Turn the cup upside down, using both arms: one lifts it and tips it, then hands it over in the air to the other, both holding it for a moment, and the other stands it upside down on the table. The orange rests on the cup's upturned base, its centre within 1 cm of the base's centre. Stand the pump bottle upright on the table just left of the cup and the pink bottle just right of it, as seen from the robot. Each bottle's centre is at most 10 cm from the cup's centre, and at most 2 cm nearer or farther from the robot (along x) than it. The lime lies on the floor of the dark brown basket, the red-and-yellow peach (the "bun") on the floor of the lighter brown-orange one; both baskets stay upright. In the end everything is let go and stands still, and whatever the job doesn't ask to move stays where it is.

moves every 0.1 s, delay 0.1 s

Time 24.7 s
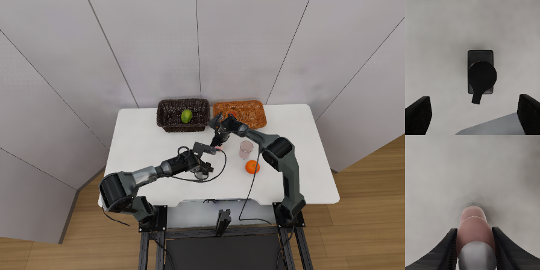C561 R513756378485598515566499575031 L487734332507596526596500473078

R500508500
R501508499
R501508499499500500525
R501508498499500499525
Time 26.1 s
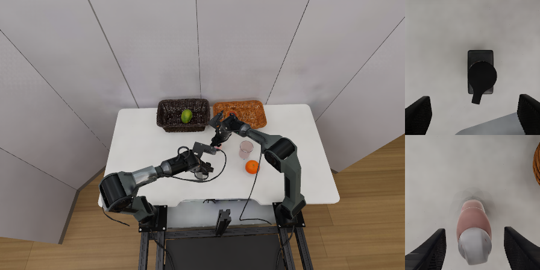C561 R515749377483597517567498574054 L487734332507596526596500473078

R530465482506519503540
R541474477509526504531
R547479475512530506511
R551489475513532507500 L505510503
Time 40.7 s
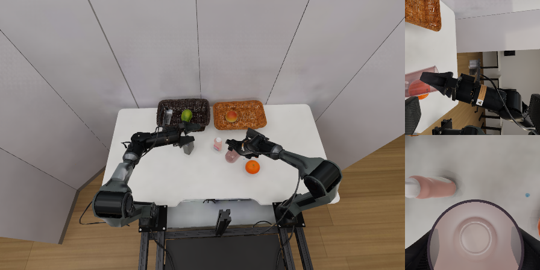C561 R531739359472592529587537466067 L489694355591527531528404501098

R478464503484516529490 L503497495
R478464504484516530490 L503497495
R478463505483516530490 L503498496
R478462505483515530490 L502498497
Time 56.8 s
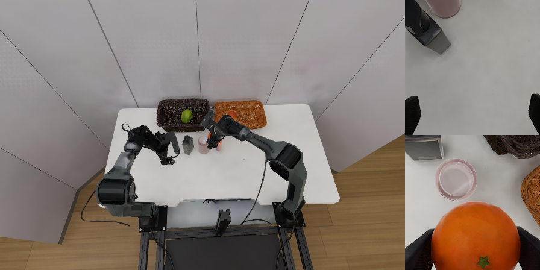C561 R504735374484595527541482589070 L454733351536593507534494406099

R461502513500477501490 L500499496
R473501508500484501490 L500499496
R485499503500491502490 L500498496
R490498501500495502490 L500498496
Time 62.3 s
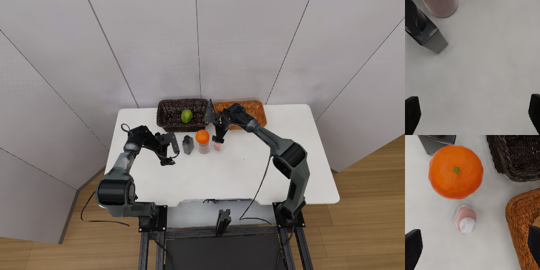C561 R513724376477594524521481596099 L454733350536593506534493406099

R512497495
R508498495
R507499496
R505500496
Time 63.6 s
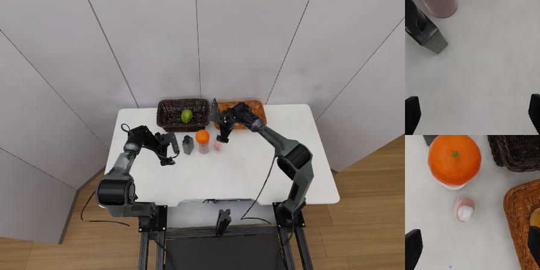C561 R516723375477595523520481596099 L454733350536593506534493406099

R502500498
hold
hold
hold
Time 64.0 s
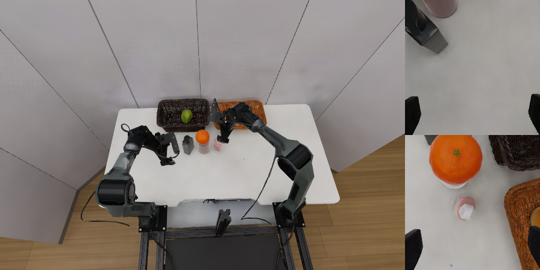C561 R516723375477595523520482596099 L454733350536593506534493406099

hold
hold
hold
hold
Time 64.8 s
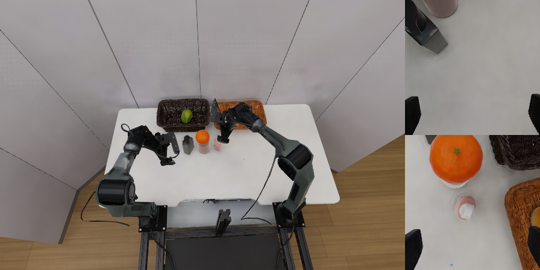C561 R516723375477595523520482596099 L454733350536593506534493406099

hold
hold
hold
hold
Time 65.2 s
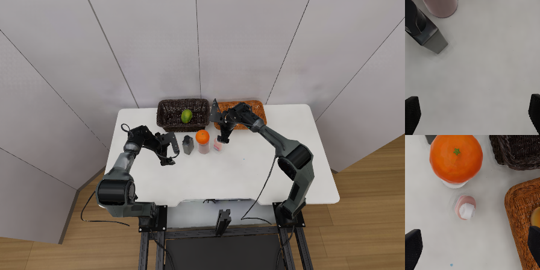C561 R516723375477595523520482596099 L454733350536593506534493406099

done
